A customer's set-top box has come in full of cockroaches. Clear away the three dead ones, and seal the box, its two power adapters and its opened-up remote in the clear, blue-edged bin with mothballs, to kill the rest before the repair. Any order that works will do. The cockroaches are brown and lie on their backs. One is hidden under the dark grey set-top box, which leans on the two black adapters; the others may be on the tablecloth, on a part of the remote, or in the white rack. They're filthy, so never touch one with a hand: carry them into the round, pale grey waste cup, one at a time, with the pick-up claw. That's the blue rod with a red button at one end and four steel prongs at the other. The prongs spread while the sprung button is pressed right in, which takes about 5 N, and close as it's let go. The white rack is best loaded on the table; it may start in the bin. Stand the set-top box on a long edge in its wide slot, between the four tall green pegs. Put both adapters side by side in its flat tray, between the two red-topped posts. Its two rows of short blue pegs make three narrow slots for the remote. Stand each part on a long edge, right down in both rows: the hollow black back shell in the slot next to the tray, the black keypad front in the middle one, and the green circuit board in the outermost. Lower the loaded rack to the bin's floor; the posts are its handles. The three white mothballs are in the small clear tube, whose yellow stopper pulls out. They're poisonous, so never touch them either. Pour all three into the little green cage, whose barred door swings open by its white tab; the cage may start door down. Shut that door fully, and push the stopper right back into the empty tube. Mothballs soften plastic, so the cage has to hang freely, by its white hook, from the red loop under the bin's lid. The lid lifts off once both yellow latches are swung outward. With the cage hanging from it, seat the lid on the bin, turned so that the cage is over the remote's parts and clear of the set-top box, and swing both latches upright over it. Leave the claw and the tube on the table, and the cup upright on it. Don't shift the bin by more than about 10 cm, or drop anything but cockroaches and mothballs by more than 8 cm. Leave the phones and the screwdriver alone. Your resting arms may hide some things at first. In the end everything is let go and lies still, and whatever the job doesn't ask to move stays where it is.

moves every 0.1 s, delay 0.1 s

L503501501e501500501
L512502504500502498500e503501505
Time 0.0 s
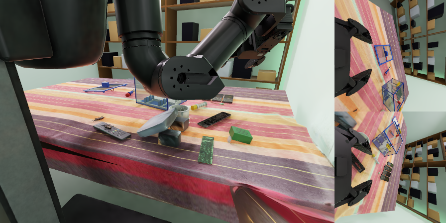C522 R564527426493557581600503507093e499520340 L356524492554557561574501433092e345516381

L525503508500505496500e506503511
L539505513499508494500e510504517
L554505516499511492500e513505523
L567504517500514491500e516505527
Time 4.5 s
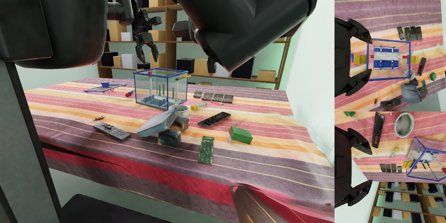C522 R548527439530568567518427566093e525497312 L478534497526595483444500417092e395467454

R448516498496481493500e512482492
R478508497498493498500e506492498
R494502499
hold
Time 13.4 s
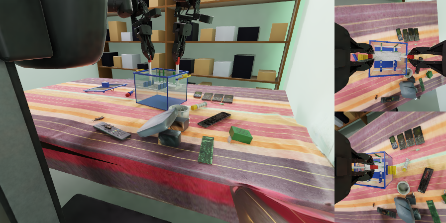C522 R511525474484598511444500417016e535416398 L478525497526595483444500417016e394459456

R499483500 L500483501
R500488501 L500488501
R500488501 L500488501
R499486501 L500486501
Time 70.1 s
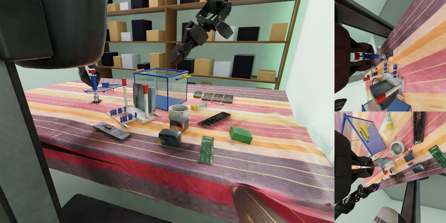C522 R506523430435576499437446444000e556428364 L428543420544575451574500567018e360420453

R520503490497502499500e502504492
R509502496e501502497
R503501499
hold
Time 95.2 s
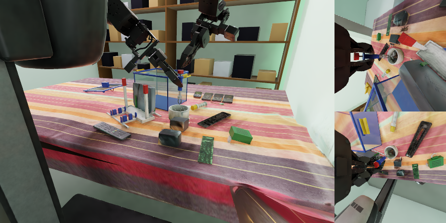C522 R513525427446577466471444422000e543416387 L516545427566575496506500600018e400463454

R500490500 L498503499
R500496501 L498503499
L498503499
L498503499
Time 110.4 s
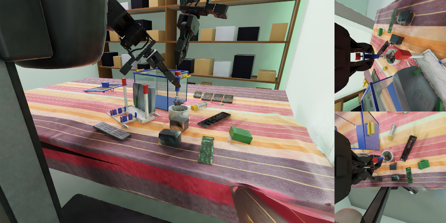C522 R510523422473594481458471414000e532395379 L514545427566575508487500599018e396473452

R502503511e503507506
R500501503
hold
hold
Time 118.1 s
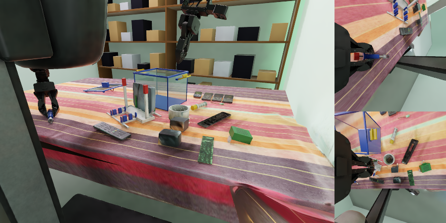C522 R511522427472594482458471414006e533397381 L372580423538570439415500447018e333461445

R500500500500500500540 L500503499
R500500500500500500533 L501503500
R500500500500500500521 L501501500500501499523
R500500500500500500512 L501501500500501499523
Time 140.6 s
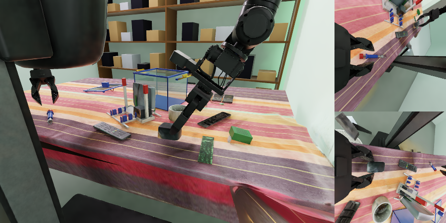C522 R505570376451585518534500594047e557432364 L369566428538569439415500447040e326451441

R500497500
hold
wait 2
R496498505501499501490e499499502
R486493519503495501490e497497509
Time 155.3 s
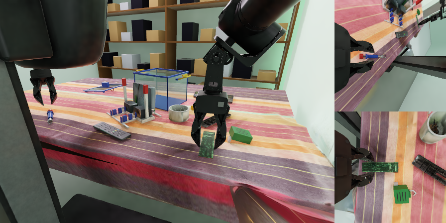C522 R531576361500600501596500473039e541460301 L369566428538569439415500447027e326451441

R499495500
R500495499
R499495499
R499497499
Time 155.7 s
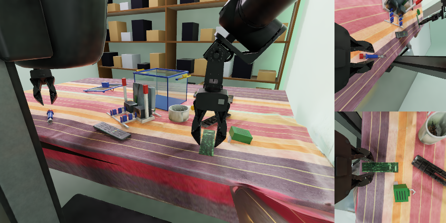C522 R531575361500600501596500473039e540460301 L369566428538569439415500447027e326451441

hold
hold
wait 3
R498499505501500501490e503499503
R491495519503498505490e509498510
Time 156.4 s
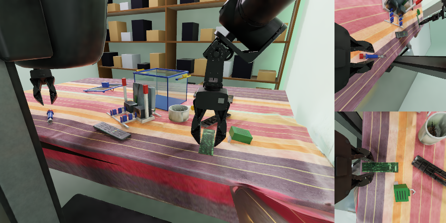C522 R530574361500600501596500473039e541459301 L369566428538569439415500447027e326451441

R480489538507496511490e517496519
R471481556511494516490e522493527
R461472566513492519490e526491535
R452462571514491522490e527490541
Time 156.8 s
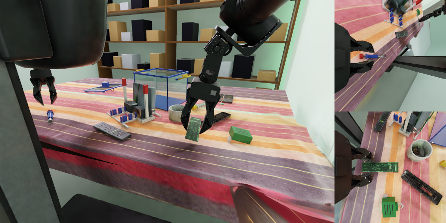C522 R519568378480597511596521481039e547457309 L369566428538569439415500447027e326451441

R444453570513489524490e525488546
R440446565513488524490e522488548
R439441556512487524490e518487547
R442441544510488522490e513487544
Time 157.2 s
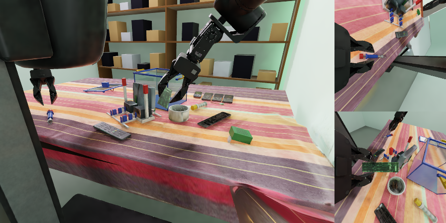C522 R494548404445581522583556502039e556453326 L369566428538569439415500447027e326451441

R451448533508489519490e509489537
R462459521506491515490e506492529
R478476512503495509490e503495517
R492490506501499503490e501497507
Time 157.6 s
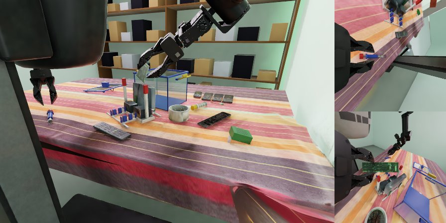C522 R476529415424562520565574519039e559449340 L369566428538569439415500447027e326451441

R499498502
hold
hold
hold
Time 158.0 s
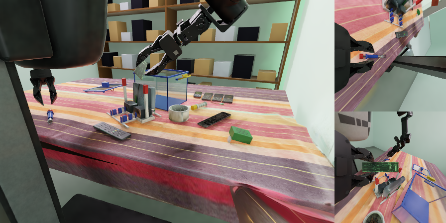C522 R475527416423560520563575519039e560448341 L369566428538569439415500447027e327451442

L506499504502501499500e501498501
L524497513505502498500e506495505
L550492524509504495500e512490510
L576484532513507492500e520485515
L593474533517510490500e525479518
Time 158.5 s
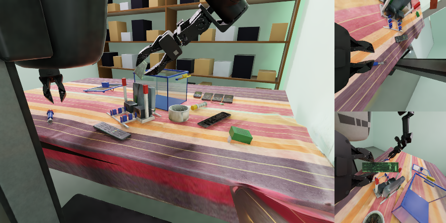C522 R475527416423560520563575519039e560448341 L382565434539573444414508450027e330448444

L606462528520513488500e530474518
L612451519521514486500e533470517
L613442505522516485500e535467514
L605437490523517485500e535465510
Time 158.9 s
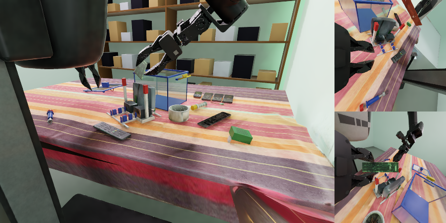C522 R474527416423560520563575519039e560448341 L422550445543581460411533470027e341438450

L595434476522517485500e534464506
L579438466520516487500e532465502
L563445460518516488500e529469500
L547455460515514489500e524473498
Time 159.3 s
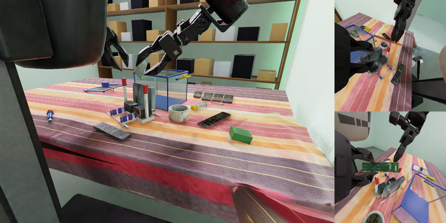C522 R474527416423560520563575519039e560448341 L458527438552582474416554501027e353425453

L531467467511511492500e518480497
L517480478507507496500e511487498
L507491490503503498500e505494499
L502498497
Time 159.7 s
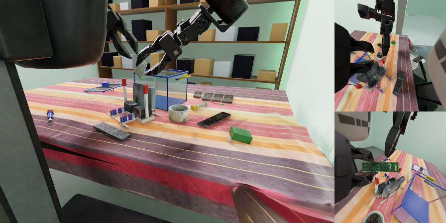C522 R474527416423560520563575519039e560448341 L469515427556580479422560519027e359418452

hold
hold
hold
L502504498
L504507497
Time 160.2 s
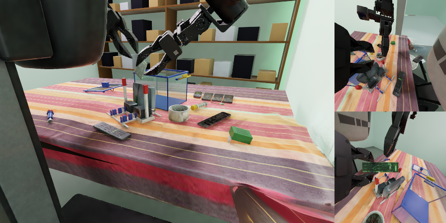C522 R474527416423560520563575519039e560448341 L470515427557579479423560520027e360417452

L504508495
L503506496500501500500
L504506497
L504506498
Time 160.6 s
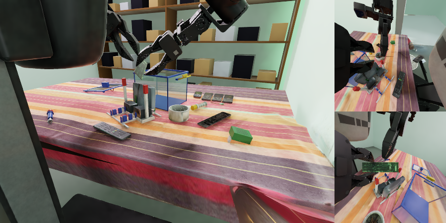C522 R474527416423560520563575519039e560448341 L471518425557580479423560520027e363418453

L504505498
L504504498
L504504498
L504504498
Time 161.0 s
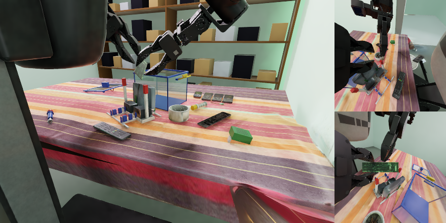C522 R474527416423560520563575519039e560448341 L472520425557580479423560520027e365419454

L504503499
L504503499
L504503499
L504503498
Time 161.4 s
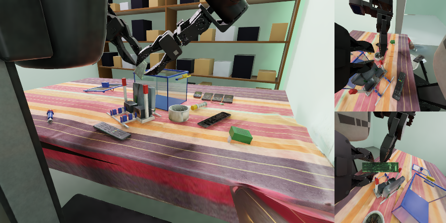C522 R474527416423560520563575519039e560448341 L473521424556580479423560520027e367420454

L504503499
L503502499
L503502499
L503503499
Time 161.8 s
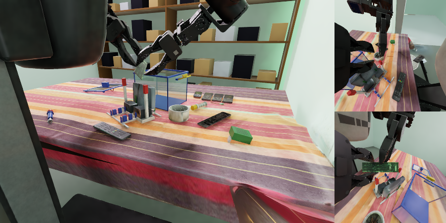C522 R474527416423560520563575519039e560448341 L474523424556580479423560520027e368421455

L504503499
L503502499
L502500499500500500474
L501499499500500500474
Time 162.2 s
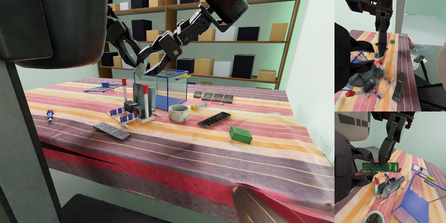C522 R474527416423560520563575519039e560448341 L475524424556580479423560520023e369422455

L501499499500500500481
hold
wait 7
R500500500500499500525
R500500500500499500525
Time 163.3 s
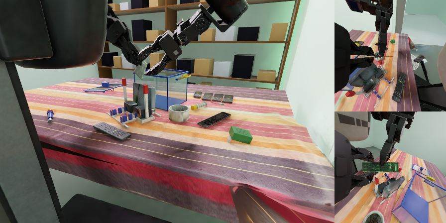C522 R475527416423560520563575519040e560448341 L475524424556580479423560520001e370422455

R500500500500500500523
R501501500500500500510 L499502501
L499502501
L499502500
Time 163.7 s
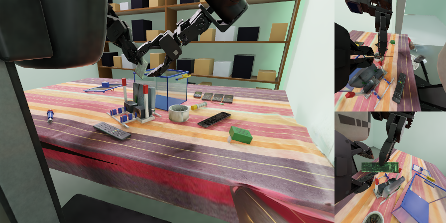C522 R474527416422560519563575519063e560448341 L476523424557580479423560520001e370422455

L499501501
L499501501
R505497499 L499501501
R509493497 L499501501
R512490499 L499501501
R513489500 L499501501
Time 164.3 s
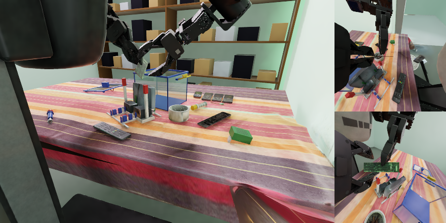C522 R476526415422560518563575519063e559448340 L476523424557580479423560520001e370422455

R509493501
R509493502
R510492499
R513490500
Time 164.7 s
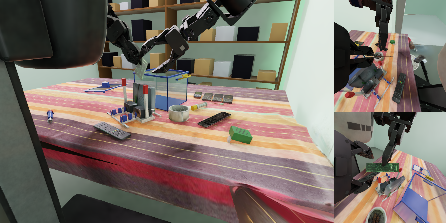C522 R480523414422560518563575519063e559449337 L475523424557580479423560520001e370422455

R510492500
R506495502
R502498502
hold
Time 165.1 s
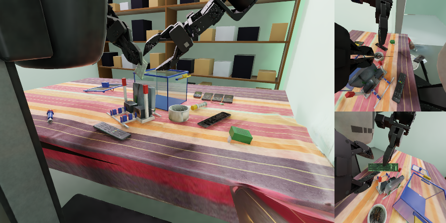C522 R483521414422560519563575519063e559449334 L475523424557580479423560520001e370422455

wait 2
L499503501498499501499e500501500
L496510501495495503499e502503501
L491519503491488507499e504506502
L486529502487483511499e507509503
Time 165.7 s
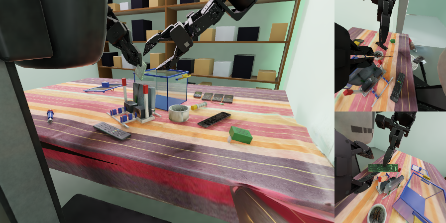C522 R483520414422560519563575519063e559449334 L474526424555580478420558512001e370423456

L481537503485480513499e509511504
L476543503484477515499e510513504
L470546502484475517499e510513504
L465546500485475519499e511514504
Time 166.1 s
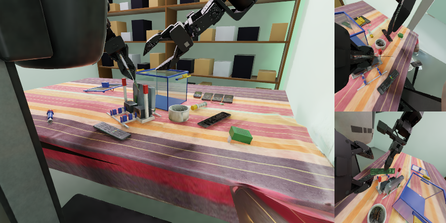C522 R483520414422560519563575519063e559449334 L466540425546585475412540474001e373427457

L462544499487477519499e510513503
L463540497489479517499e509513503
L466533496491482515499e508511502
L472525495493487512499e506509501
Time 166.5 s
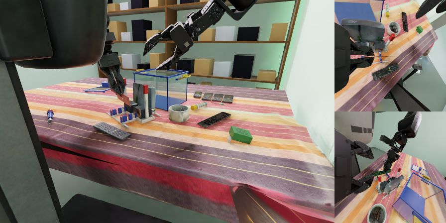C522 R483520414422560519563575519063e559449334 L451557424533590471420511441001e376431458

L484515497496493508499e505505501
L494506499499497503499e503503500
hold
hold
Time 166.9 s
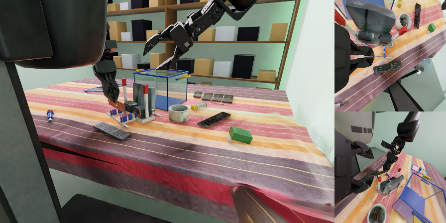C522 R483520414422560519563575519063e559449334 L445562424528591470426501433002e378434459

hold
hold
L499505499
L499509499
L499511499
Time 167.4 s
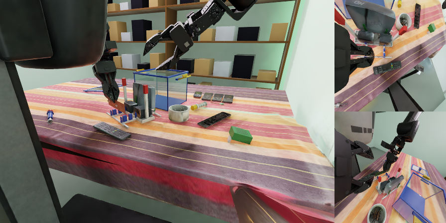C522 R483520414422560519563575519063e559449334 L445563423528591470426501433002e378434459

L500508500
L501507499
L501507499
L501506499e496511501
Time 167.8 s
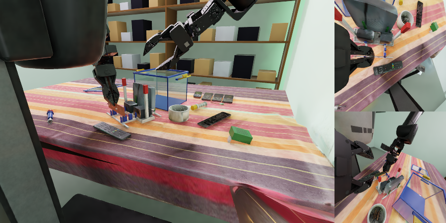C522 R483520414422560519563575519063e559449334 L445566423528591470426501433002e379437459

L500506500e495511501
L502505500
L501505499
L501503499
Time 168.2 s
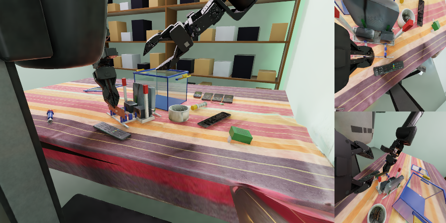C522 R483520414422560519563575519063e559449334 L445569423528591470426501433002e378440459

L501503499
L501504499
L501505499
L501505499e497509501
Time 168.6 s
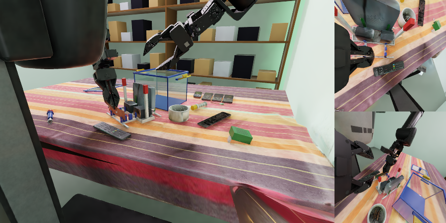C522 R483520414422560519563575519063e559449334 L445570423528591470426501433002e378441459

L501505500e496509501
L501504499
L501504499
L501505500
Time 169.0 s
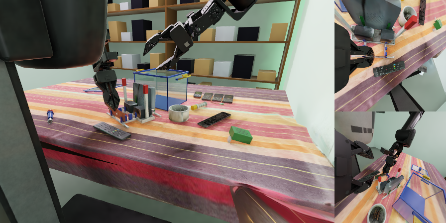C522 R483520414422560519563575519063e559449334 L445572423528591470426501433002e377444460

L501505499
L501503499
hold
hold
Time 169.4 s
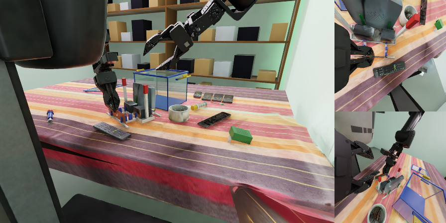C522 R483520414422560519563575519063e559449334 L445573423528591470426501433002e378445460

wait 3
L500500500500501500514
L500500500500501500508
L500500500500500501506
hold
hold
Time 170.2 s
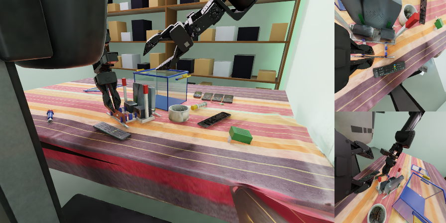C522 R483520414422560519563575519063e559449334 L445573423527591470425500433009e378445460

hold
L501493500
L501488500
L501484501
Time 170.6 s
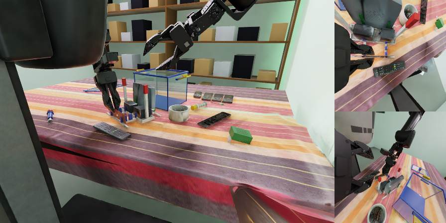C522 R483520414422560519563575519063e559449334 L445572423527592470425500433009e378444460

L500488502
L501488501500500499518
L500486500500500499518
L501484501500500500514
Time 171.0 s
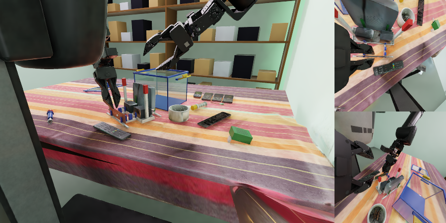C522 R483520414422560519563575519063e559449334 L445568423527591470425500434017e377441459

L501487501500500500505
L501493501
L500498500
hold
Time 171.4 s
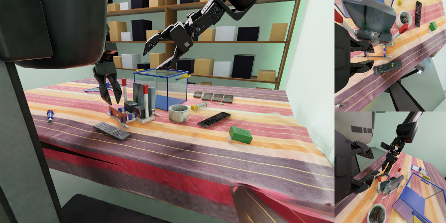C522 R483520414422560519563575519063e559449334 L445564423527591470425500434026e376438459

hold
R501501501501500499500e500500499
R505506504501500498500e500500501
R510513507502500495500e501499504
R515520510503500493500e501499506
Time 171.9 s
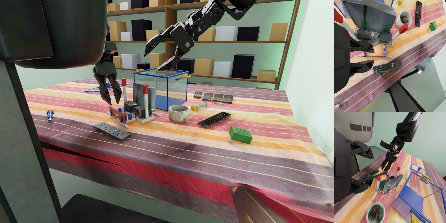C522 R485522416424562521565573521063e559449335 L445564423527591470425500434026e376438459

R519525514504500491500e502498509
R523530516505499489500e502498512
R528532518506498487500e502497514
R532534520507497486500e502496516
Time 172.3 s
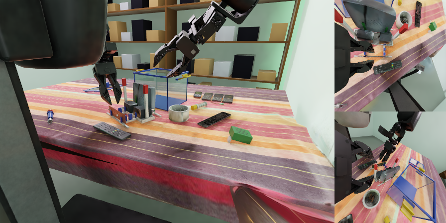C522 R495534424435572526576559528063e559448340 L445564423527591470425500434026e375438459

R535533522508495484500e502495518
R538533522509493482500e502495520
R539531524510491482500e501495521
R538529523510489482500e501495521
